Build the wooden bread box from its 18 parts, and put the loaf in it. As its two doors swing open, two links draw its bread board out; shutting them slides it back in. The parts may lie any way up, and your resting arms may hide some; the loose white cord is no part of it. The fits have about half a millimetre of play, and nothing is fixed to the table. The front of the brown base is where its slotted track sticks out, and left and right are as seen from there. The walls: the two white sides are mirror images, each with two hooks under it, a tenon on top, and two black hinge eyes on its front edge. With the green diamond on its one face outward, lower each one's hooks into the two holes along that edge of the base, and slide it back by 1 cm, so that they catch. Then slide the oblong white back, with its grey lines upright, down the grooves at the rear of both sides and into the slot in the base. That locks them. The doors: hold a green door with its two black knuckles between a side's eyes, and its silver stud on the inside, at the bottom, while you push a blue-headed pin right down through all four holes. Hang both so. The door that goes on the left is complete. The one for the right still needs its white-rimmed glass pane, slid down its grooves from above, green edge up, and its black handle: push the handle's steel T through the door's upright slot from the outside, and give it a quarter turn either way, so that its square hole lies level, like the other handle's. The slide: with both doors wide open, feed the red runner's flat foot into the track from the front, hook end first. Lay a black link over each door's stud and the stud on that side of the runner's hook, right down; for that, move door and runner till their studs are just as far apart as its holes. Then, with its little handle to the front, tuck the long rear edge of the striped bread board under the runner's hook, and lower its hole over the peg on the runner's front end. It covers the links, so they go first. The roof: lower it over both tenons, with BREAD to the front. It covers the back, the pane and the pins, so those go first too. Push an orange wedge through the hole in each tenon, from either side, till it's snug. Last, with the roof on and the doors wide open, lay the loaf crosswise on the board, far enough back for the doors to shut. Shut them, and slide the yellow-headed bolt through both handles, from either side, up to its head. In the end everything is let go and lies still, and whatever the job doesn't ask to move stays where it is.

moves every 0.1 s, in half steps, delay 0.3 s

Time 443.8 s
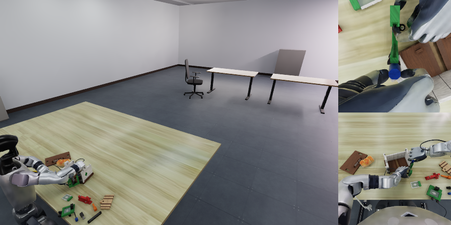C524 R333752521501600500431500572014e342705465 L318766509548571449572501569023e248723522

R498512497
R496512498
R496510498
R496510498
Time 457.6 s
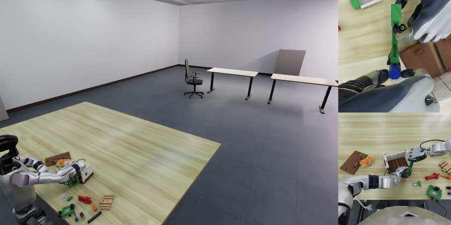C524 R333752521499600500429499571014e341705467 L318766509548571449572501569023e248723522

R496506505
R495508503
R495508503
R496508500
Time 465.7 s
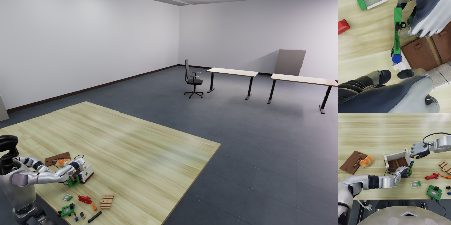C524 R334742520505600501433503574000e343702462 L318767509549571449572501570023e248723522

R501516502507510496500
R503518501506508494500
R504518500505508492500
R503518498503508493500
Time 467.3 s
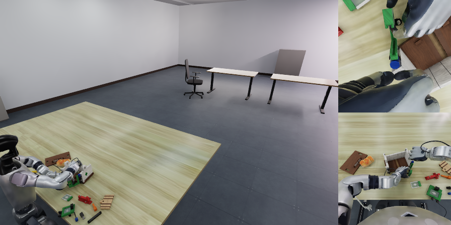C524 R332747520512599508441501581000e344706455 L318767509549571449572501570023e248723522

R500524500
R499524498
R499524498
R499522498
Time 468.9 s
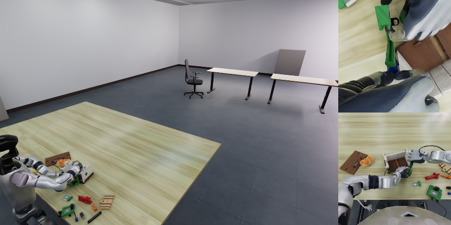C524 R332753521511599511441497581000e343709456 L318767509549571449572501570023e248723522

R496520490493500500500
R496520490493500500500
R496520490492500498500
R496520490492500498500
R496520490493500500500
R496520490493500500500
R498502494496500500500
R501482497499500498500
R498464497
R495448496
R497446488510508508540
R503454475516516514540
R512464466522526517531
R510466467528528518510
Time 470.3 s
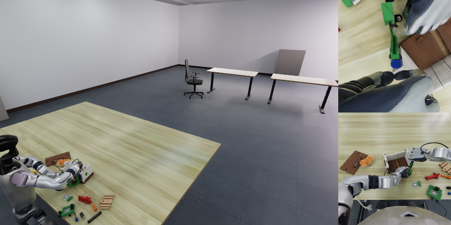C524 R334747520513599510443499582012e344707452 L318766509549571449572501570023e248723522

R513466468531530518505
R516464469532530517500
R517464470532530517500
R517466470532532517500
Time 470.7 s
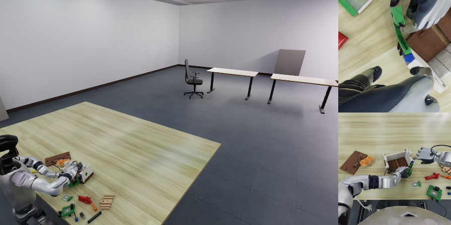C524 R337744513507598519457486589040e344705442 L318766509549571449572501570023e248723522

R518466469531532518500
R520466468531532518500
R520468468530532517500
R519470467531532518500
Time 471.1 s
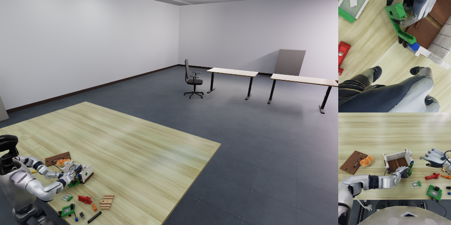C524 R341739505503593536481465592040e342700430 L318766509549571449572501570023e248723522

R521472465530534517500
R522474464530534517500
R520474464528534518500
R521478463526534519500
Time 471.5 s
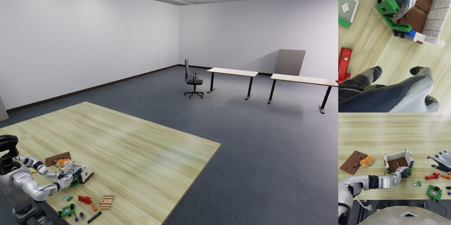C524 R344736499502587549500451587040e339694424 L318766509549571449572501570023e248723522

R522480460526534519500
R524482459527534520500
R522488457522532519500
R517494460519528519500
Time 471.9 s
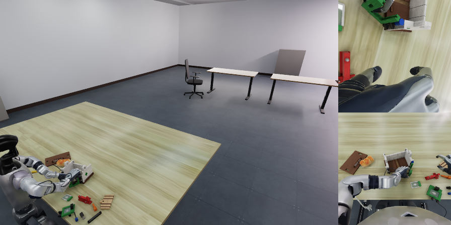C524 R349730493506577564524437574040e338686424 L318766509549571449572501570023e248723522

R513498465514524517500
R507504474506516513500
R507506477504512510500
R505508478504512510500
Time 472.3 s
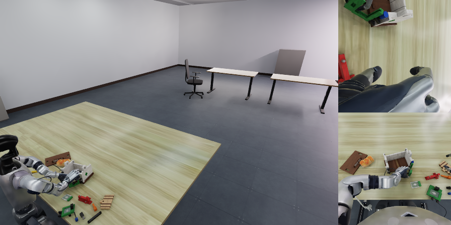C524 R352726487511567573540430559040e337682425 L318766509549571449572501570023e248723522

R507506477504512510500
R507506477504514510500
R507506477504514510500
R508508479502512511500
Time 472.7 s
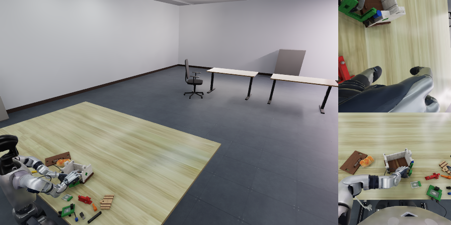C524 R353725485514564576546428552040e337681426 L318766509549571449572501570023e248723522

R504510483500508507500
R501510487497504507500
R501512490496504505500
R501512490495502503500
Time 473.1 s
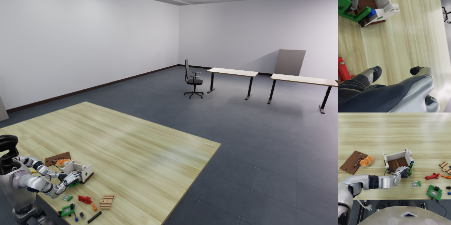C524 R354724483515561578551428546040e337680426 L318766509549571449572501570023e248723522

R501512490
R499510491
R500510493
R500506496
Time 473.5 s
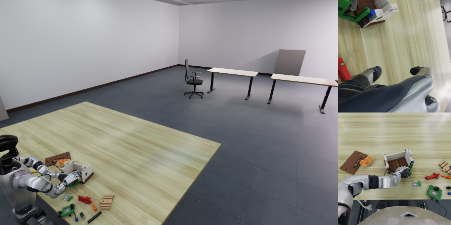C524 R354724483516561578552428546040e336680426 L318766509549571449572501570023e248723522

R501504497
hold
hold
hold
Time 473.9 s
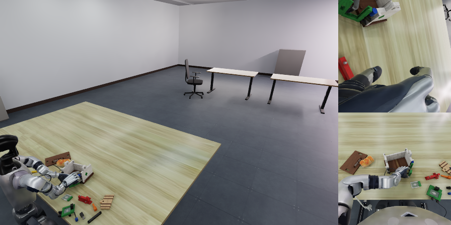C524 R354725482515562577553429547040e336680426 L318766509549571449572501570023e248723522

L495500508500514500490
L489500516500530500490
L486500523499540498490
L488500522501542497490
L491500523501540497490
L492498521500536500490
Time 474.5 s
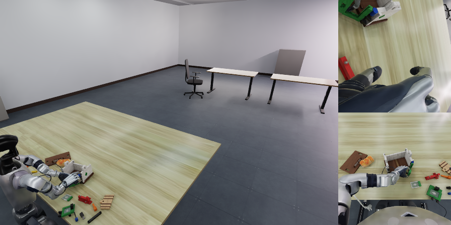C524 R354726482515563577554430547040e336680426 L317766510543571444579502562023e247720524

L496496519499530498490
L496496519499526498490
L497496518499526498490
L497496518499528498490
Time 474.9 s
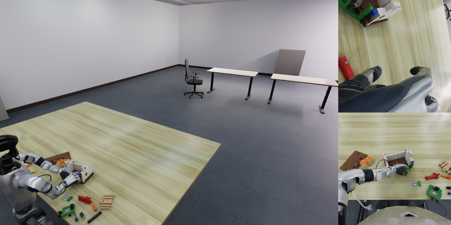C524 R354726482515563577553430547040e336680426 L315767514529571435591501542023e246717526

L498496515499520498490
L499496510501510497490
L500496504
L502496503
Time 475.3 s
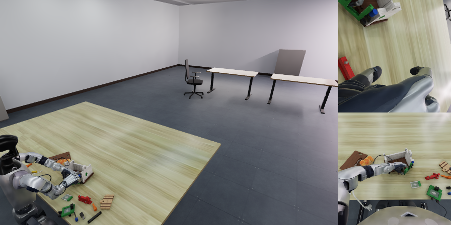C524 R354726482515563577553430547040e336680426 L314767516518570431597501526023e248717526

L502496503
L502496503
L502496503
L502496503
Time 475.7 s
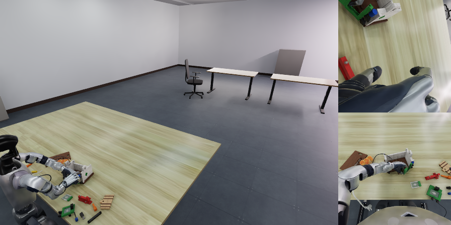C524 R354726482515563577553430547040e336680426 L314767517517571431597501524023e249717526

L502496503
L502498503
hold
hold
hold
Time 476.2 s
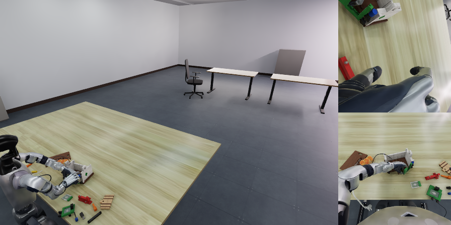C524 R354726482515563577553430547040e336680426 L314767517517570431597500524023e249717526

L501500502501500502516
L501498502501500502516
L501500502501500502514
hold
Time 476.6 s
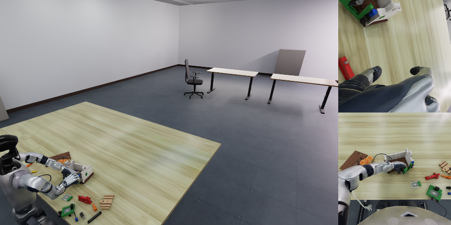C524 R354726482515563577553430547040e336680426 L314767517517570431597500524023e249717526

hold
hold
hold
hold
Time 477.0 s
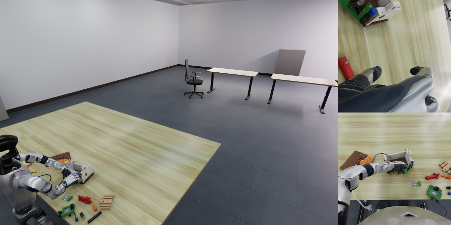C524 R354726482515563577553430547040e337680426 L314767517517571431597501524031e249716526

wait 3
R487526501489494505523 L501480502
R473554503479488511523 L499462503
R478546502480488510513 L500464500
R474546505479486508500 L501462497
R470556505474484507500 L502454499
R474546505480486506500 L499460503
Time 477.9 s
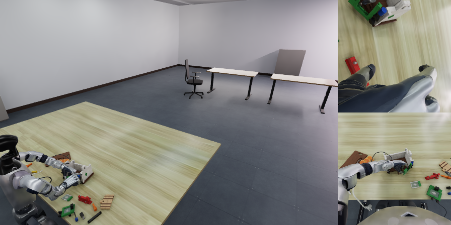C524 R352731482510569572555436554061e337683425 L314763518517571432597501524031e248714528

R474544505479486504500 L501448497499498498511
R470548505477486505500 L499434498499498498511
R470546505477488505500 L498432501499498498507
R468548502476486503500 L486440511506492494500
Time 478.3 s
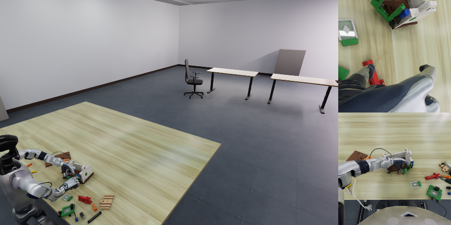C524 R347740482500578563553447566062e337688422 L314757518516571432597501524033e246710530

R463550502474484505500 L473442529513482491500
R464548504477486505500 L472446534515480490500
R463550505473486503500 L471450533517478489500
R457556504469486503500 L464454540520476487500
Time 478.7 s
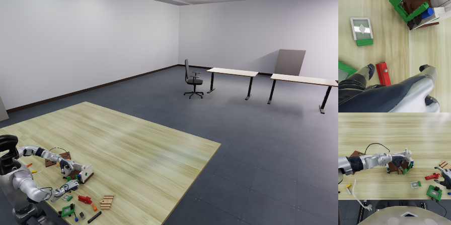C524 R342748483493586551550459576062e337694421 L312746521520573435596499528040e241703532

R464544504475488502500 L468464535517480489500
R460544504472490501500 L468464532520480490500
R450546508469490501500 L463462538523476488500
R457536511478492502500 L467468533520480490500
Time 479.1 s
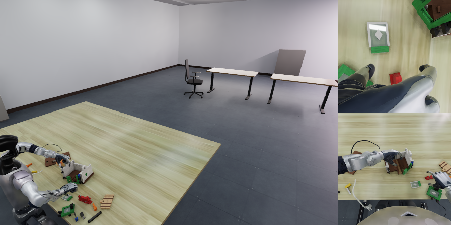C524 R336758483487592536544473586062e337702421 L305738528533578446590491542040e231697531

R453530511475494502500 L468470528520482490500
R441528516469496503500 L460472530521478489500
R443520522476496503500 L461476532521478492500
R470510505487498501500 L458474527522478490500
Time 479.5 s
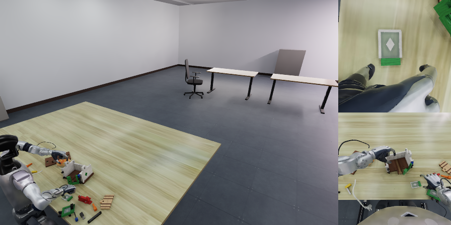C524 R329765485484597520540488591062e336712425 L299733534543580459584481552040e223692529

R491502496e492512498 L451468531524476489500
R494496502e493508493 L458476527521480492500
R495492508 L458476520521482492500
R498490511 L447474522524476489500
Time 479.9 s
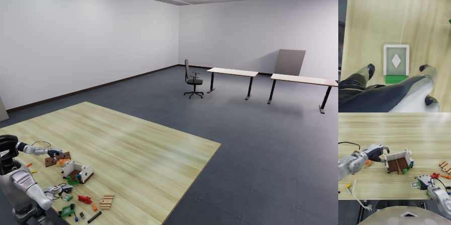C524 R322769487482598506539501592062e336719430 L292728539552582475574471560040e216689525

R495494508 L454480517519480493500
R494494506 L454482513519482493500
R496496505 L443480515522478490500
R497496502 L449486513519480493500
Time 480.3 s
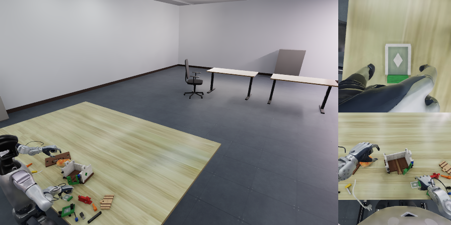C524 R322769487483598506539501592062e335720429 L282723545560580496561458567040e209685518

L450484508519480493500
L440484507521476492500
L446488508518480495500
L447490503517482494500
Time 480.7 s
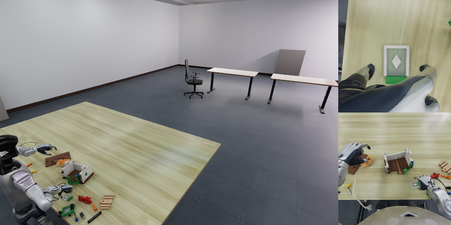C524 R321768487482598507539500592062e335720429 L275720547563577510552449568040e206682513

L437488505521478492500
L443492503516480495500
L445496500516480495500
L442498499517480494500
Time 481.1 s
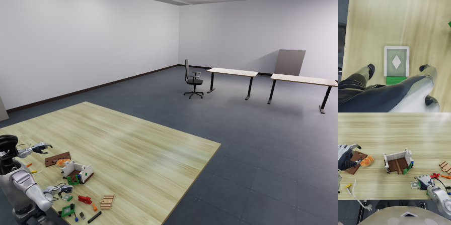C524 R321768487482598507539500592062e335720429 L265717549564571528539438568040e204679508

L440502498516480495500
L458520498511488498500
L476534499506492501500
L481540500504494502500
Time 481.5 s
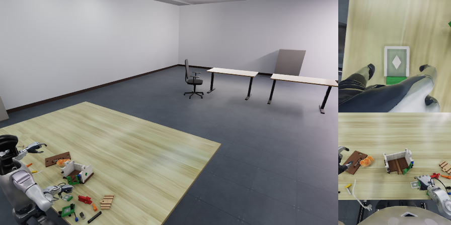C524 R321768487482598507539500592062e335720429 L256715549563564543527429566040e203676504

L481534500502494503500
L481530500502496503500
Re493506493 L485528498
Re493506493 L486526497
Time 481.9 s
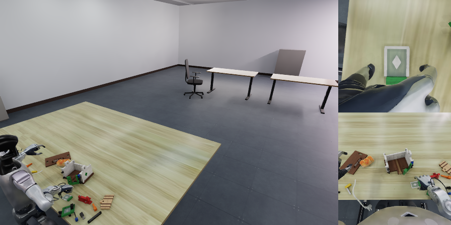C524 R321768487482598507539500592062e335720429 L253718549564561548522426564040e203678507

R502498503 L486524497500498504500
R507500503 L486524497
L488522496500498504500
L489516498
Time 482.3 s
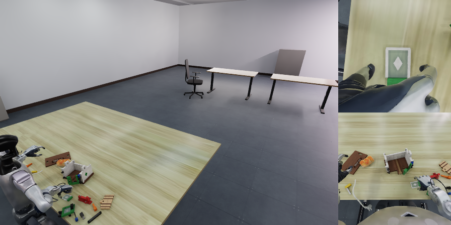C524 R321768487482598508538500592062e334720428 L251722549563560549521426564040e204681510

L491510496
L491508496
L491508496
L491508496
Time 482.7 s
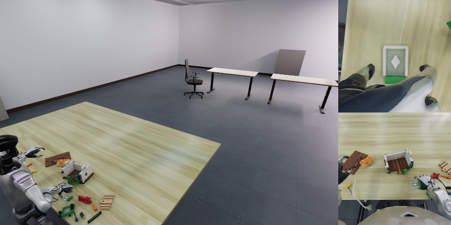C524 R321768488483598508539500592062e334720429 L251724550563559550521425563040e204683511

L493506497
L496504498
hold
hold
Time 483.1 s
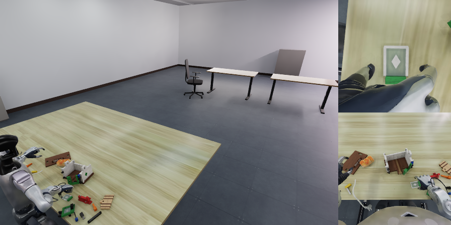C524 R321768487482598507539500592062e334720428 L250725549562561550521426564040e204683511

hold
hold
R497514499499502498500
R496524500
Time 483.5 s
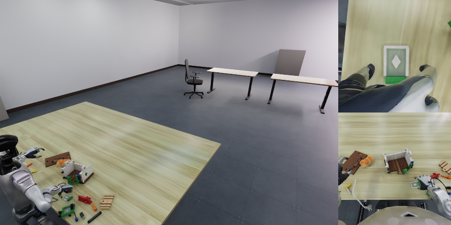C524 R321768487482598507539500592062e334721429 L250725549561561550522426564040e204683511

R497530499
R500524500501502497500
R498518501
R497516502
R498516501
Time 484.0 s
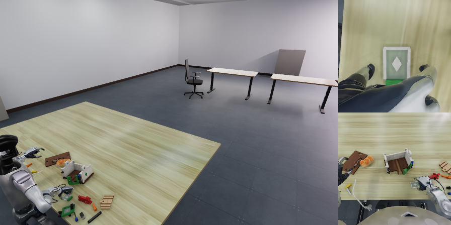C524 R321772487483598507540501591062e333723429 L250725549561561550522426564040e204683511

R496518500
R494520499
R494514499
R494508499
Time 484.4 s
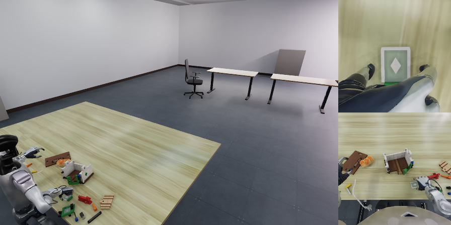C524 R321775488483598507541500591062e332724429 L250725549561561550522426564040e204683511

R496502500
R496502500
R496502500
R496502500
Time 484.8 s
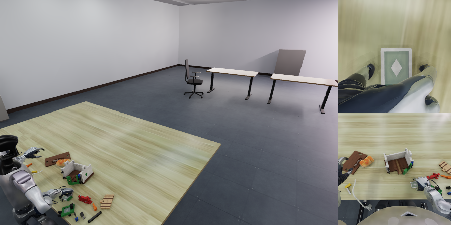C524 R321776488483598507541500591062e331725429 L250725549561561550522426564040e204683511

R496502500
hold
R497502499
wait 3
R497502499
hold
R497502499501500502485
R497504499501500502485
R498504501500500500460
R500500500500500500460
R499500498500500500460
R498500497498500501460
